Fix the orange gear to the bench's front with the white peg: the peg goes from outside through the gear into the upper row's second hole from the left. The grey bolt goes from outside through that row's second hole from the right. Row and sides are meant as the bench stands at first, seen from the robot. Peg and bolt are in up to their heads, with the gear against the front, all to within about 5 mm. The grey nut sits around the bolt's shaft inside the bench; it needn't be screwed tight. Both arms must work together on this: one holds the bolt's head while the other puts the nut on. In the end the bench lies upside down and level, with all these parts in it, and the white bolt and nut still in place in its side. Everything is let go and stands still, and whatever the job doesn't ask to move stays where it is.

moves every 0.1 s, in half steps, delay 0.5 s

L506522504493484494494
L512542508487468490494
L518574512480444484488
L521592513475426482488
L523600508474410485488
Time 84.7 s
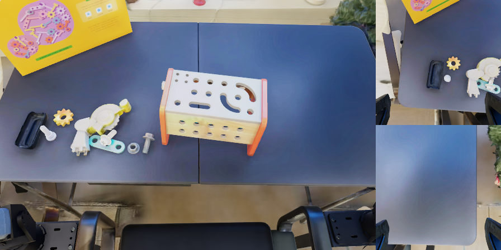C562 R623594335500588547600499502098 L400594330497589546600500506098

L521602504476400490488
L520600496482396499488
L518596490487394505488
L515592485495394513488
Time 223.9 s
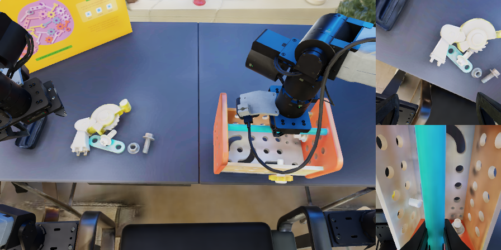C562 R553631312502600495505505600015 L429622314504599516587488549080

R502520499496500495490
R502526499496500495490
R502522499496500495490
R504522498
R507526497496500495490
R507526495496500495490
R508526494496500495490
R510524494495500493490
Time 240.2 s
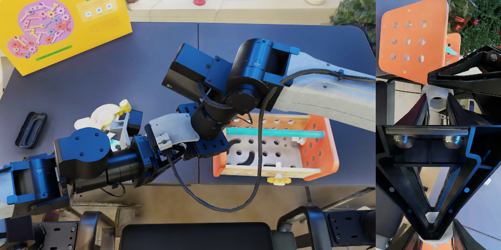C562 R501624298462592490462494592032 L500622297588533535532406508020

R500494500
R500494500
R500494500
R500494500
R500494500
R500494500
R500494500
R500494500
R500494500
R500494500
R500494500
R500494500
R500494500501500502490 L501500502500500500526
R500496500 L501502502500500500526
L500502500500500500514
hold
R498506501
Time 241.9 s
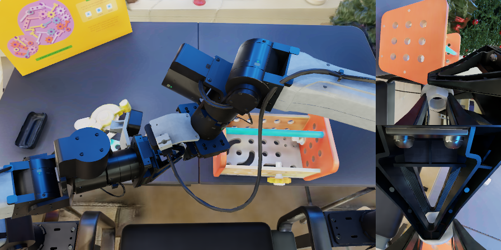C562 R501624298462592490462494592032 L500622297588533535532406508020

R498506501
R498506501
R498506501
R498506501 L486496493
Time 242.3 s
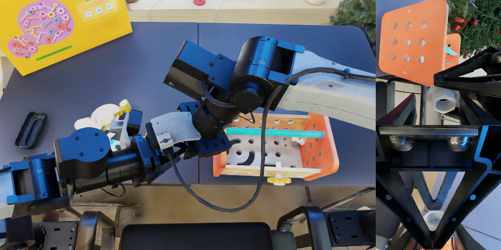C562 R501622298461592491462493592032 L500622297588533535532406508046

R498506501 L469492487
R500506500 L461494495502502514500
R500506500 L461504505503504527500
R529494492508492494490 L480516534505506548500
R558482484517484489490 L498512553509512557500
R597472477532470482490 L507526569508520570500
R617464479544458480490 L506544576503528579500
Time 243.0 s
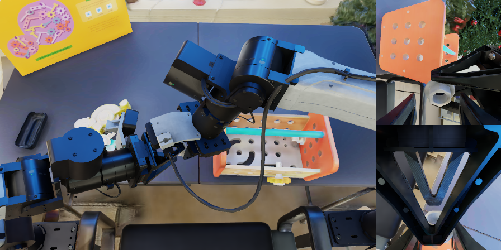C562 R501622298461592491462493592032 L498620296587534535533406508046

R624476490552446474490 L496548578494536578500
R620496502558438467490 L489550576488542574500
R614520513559432460490 L475552571477546568500
R610530519561430455490 L467554566468550563500
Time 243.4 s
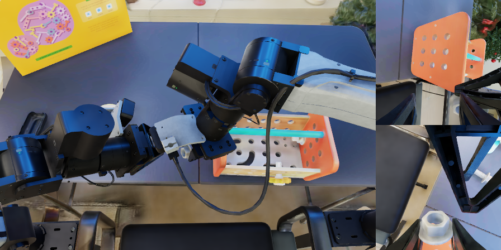C562 R505622296465593492458492590032 L493624302573559535561421508046

R601536529560428451490 L459558558460550554500
R592538538561426449490 L457562553454548545500
R572554548556430448490 L463564537457540531500
R552564556550432449490 L470568526462532523500
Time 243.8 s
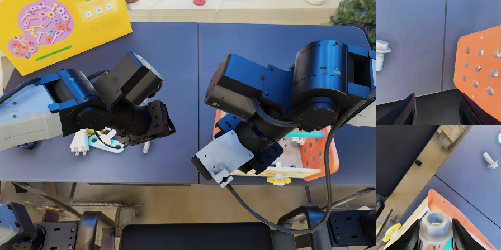C562 R523617292475597505434479572032 L490633315538590519592460503046

R535568557542446456490 L482556510474522511500
R525564555534456462490 L493546503483514505500
R521548541523472471490 L497526497489506500500
R522538532516482476490 L498516496492500501500
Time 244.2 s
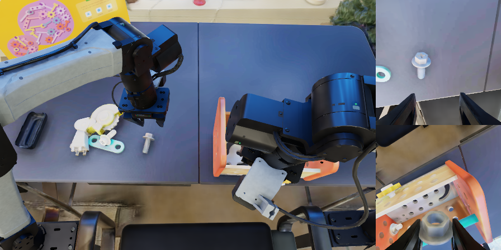C562 R538624293492596527407483533032 L481644325503599487599495485046

R518528523509492481490 L497512497492498501500
R519522520508496484490 L497512497492498501500
R518518518507500486490 L497512497492496501500
R518518516505500487490 L496514495492496501500
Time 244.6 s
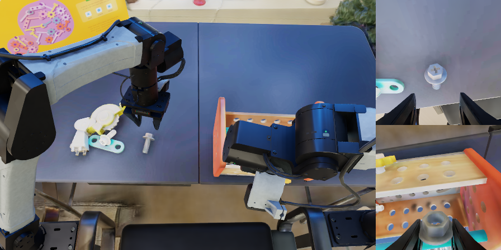C562 R540633299497592540401492510032 L479651327496598479597499476046

R519518514505500487490 L496512495494496500500
R519518514505500487490 L498506496
R514516512504500490490 L498504496
R508510508504500494490 L498504496
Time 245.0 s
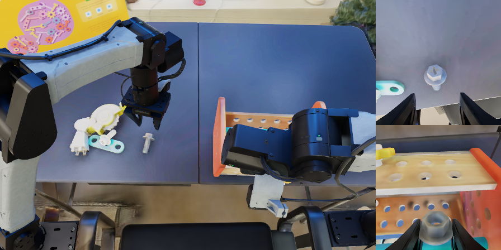C562 R540634300497590543400495504032 L479651327496598479597498475046

R504504505 L497502497
L497502497
L497502497
L497502497
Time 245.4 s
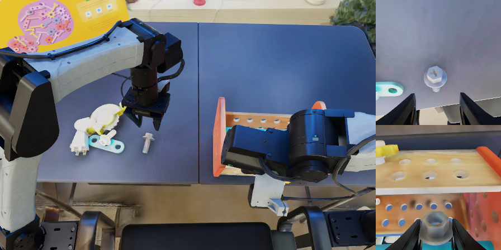C562 R541636302500590544400499504032 L479652327497597476597498476046

L497502497
L497502497
L497502497
hold
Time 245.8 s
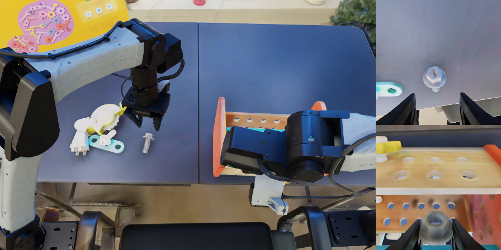C562 R542637302502589545400501504032 L479652327497597476597497476046

hold
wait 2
R502508504 L498512501497500503500
R501516508498502501490 L496524502
R504524516 L496538500493500505500
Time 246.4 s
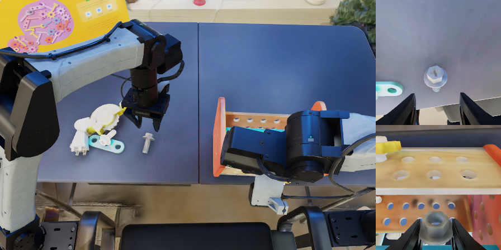C562 R542637303502589545400501504032 L478653327496597475597498476046

R503530518 L496546500492500506500
R505536517495500498490 L499544503493500505500
R504538516495500498490 L501538502
R503526507 L503524501
R502522506495498498490 L503518501
R500522504 L503518503498502501500
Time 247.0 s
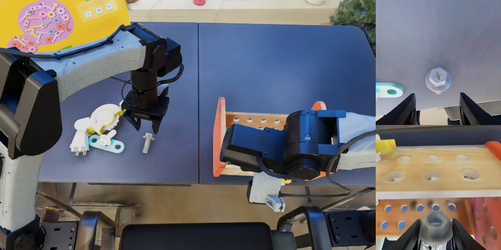C562 R542639305501589546400499505032 L477656326494596472597499476046

R502520504 L503516503
R503520501 L505516502
R501518502 L507510506
R498516501 L507508506
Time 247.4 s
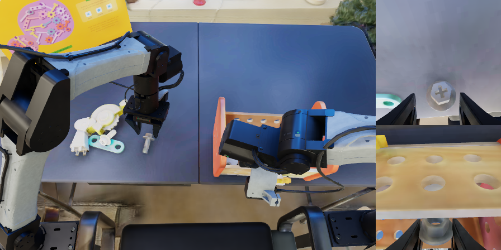C562 R543644308502589545400500506032 L477661326492595470597501477046

R499516498493498499490 L506506504
R499518498491498499490 L506506504
R498516496489500500490 L505506502
R500516494489500500490 L506506504
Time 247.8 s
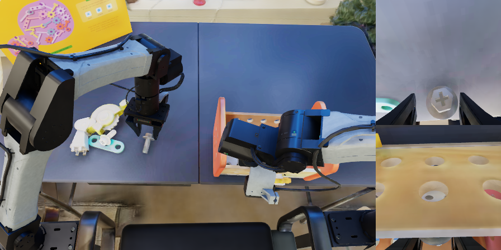C562 R543647309502589545400500506032 L477663326491595469597502477046

R497512493489498500490 L503506503
R497508493490498502490 L503504501
R497506493492498501490
R497504493494498500490
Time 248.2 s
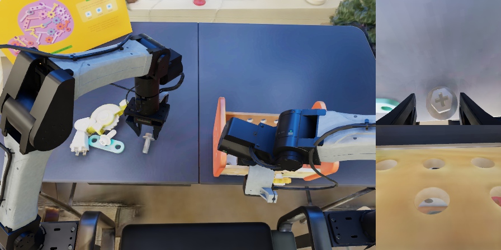C562 R543649310503590544400500506032 L477663326491595469597501477046

R497504493
R498504494
R498502496
hold
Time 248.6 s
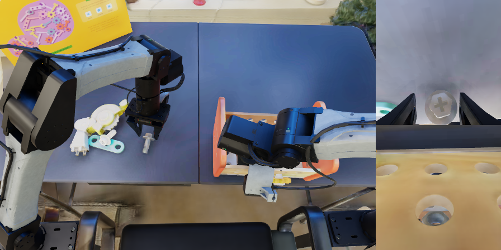C562 R543651310503591541400501506032 L477664326491595469597501477046

hold
hold
hold
L502498499500500500460
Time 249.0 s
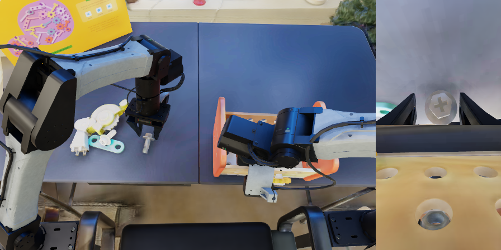C562 R543651310503592539400501505032 L477664326491595469597501477046

L502498499500500500460
L503498501502500499479
L503500501502500499481
L500498500500500500481
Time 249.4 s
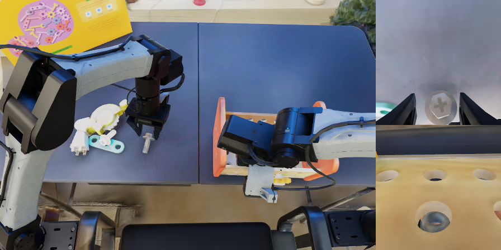C562 R543651309503592539400501505032 L477664326491595469597501476046

L500498500500500500481
hold
hold
hold
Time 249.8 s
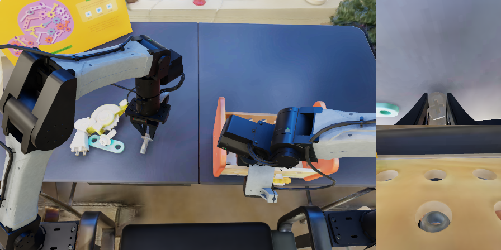C562 R543651309503592539400501505032 L477664326492595470597501476020

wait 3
L500476500504500498490
L500452500505502496490
L500426494513512490490
L500400489522522484490
L496392474532542478490
L484406452535560479490
L475434441539576484490
L467450438541584489490
L473468442545588494490
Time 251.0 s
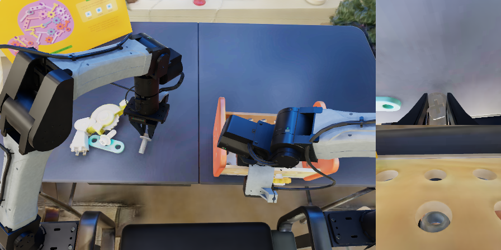C562 R543651309502592539400501505032 L477658326494596472596499474020

L483478449549590497490
L503492455550588501490
L514500462551588507490
L526504463553584508490
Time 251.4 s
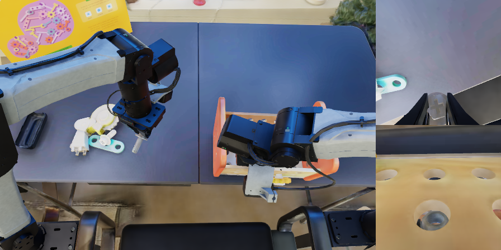C562 R543651309502592539400500505032 L477646318501599490585494447020

L528504464556582509490
L531498459560580508490
L530494457563578506490
L525488451565576505490
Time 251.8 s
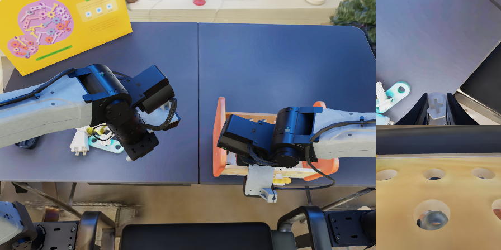C562 R543651310502592539400500505032 L478644308509599514552507415020

L520486448567572505490
L514480440571570503490
L508478436574568501490
L500474433575564499490
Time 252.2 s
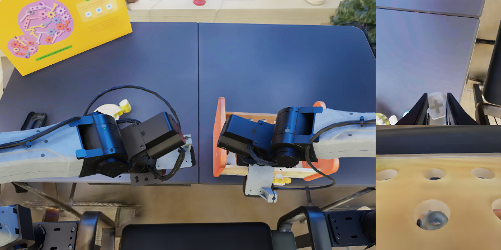C562 R543651310502592539400500505032 L488646300523591534511532406020

L494472433576558496490
L496482443575550497490
L499492455570542497490
L508512477564530502490
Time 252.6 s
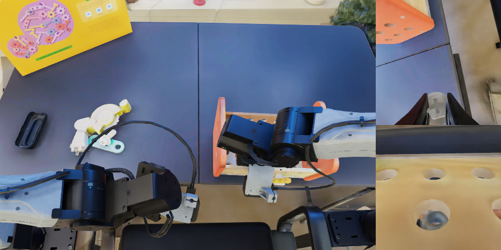C562 R543651310502592539400500505032 L495644287545576547476561424020

L517530493558524504490
L518550506554518510490
L515556509551516513490
L508552514548514512490
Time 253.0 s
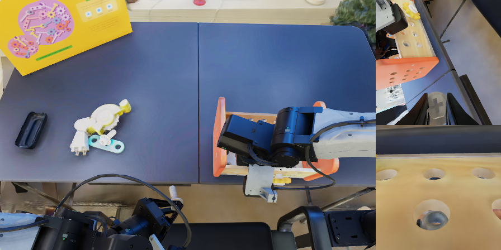C562 R543651310502592539400500505032 L499641272570553549464584461020

L503548518548512512490
L507546523544508512490
L518546523540506512490
L543542521530506509490
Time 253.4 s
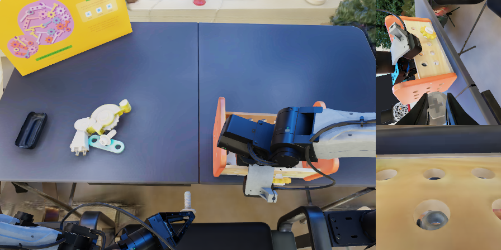C562 R543651310502592539400500505032 L506644268581532549469595491020

L569536519522504506490
L596522516514504496490
L603518513508504492490
L596520516505502491490
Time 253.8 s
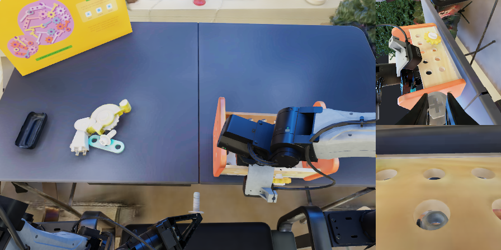C562 R543651310502592539400500505032 L510648270584520549471595509020

L588518518502502490490
L574516521502502490490
L566514524502502490490
L550510527501500493490
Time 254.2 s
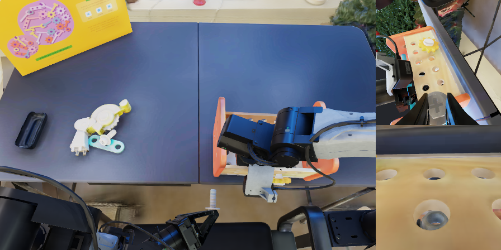C562 R543651310502592539400500505032 L521655273585516551471593520020

L539508527500500494490
L525502524
L516500524
L508500520
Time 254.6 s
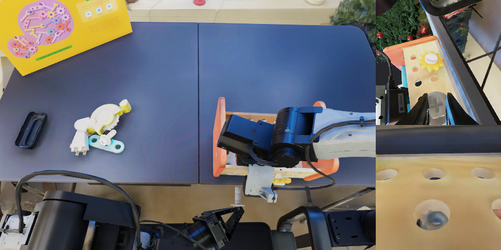C562 R543651310502592539400500505032 L535658275586511550476595522020

L507500517
L506500510
L506500508
L505500507
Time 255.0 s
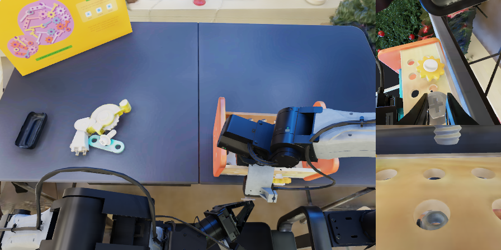C562 R543651310502592539400500505032 L541659279586508551479595522020

L505500507
L504502509
L503502507
L502504504
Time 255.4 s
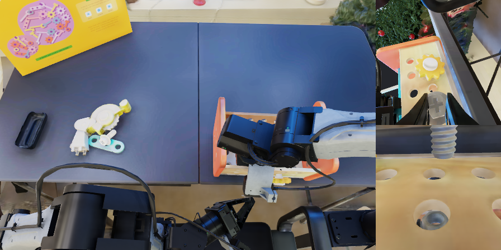C562 R543651310502592539400500505032 L542659280586508550479595522020

hold
hold
hold
hold
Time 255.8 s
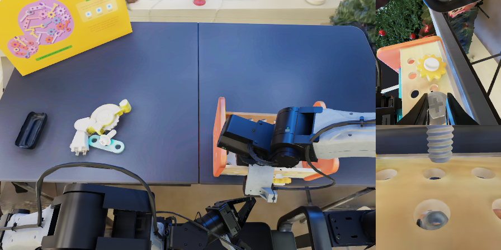C562 R543651310502592539400500505032 L542659281586507550480595522020

L501500502
L504498505
L505498507497500499490
L505498507
L502498506
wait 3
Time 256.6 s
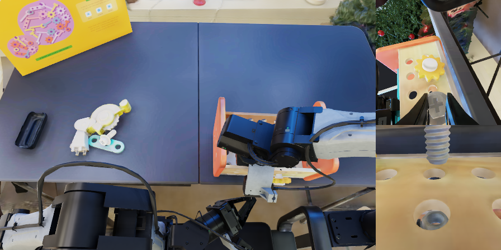C562 R543651310502592539400500505032 L543659282586508550479595521020

hold
L501498502
L500496504
L500496506
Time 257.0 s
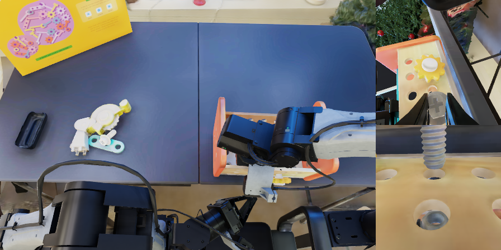C562 R543651310502592539400500505032 L543659282586508550479595521020

L501494508497500499490
L502494510
L502490510
L502488506
L501488508
L500486506
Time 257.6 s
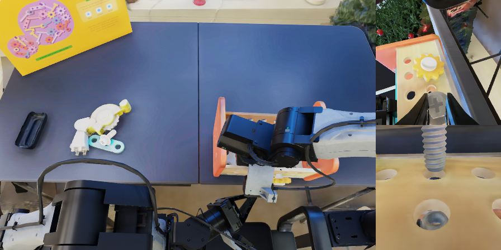C562 R543651310502592539400500505032 L543659283586509550478595520020

L500486506
L499486507
L499486507
L500486506
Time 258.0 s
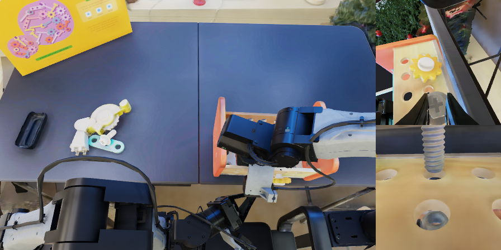C562 R543651310502592539400500505032 L543660284586509549478596520020

L500486506
L500486504
L500486504
L500488504
L502488504
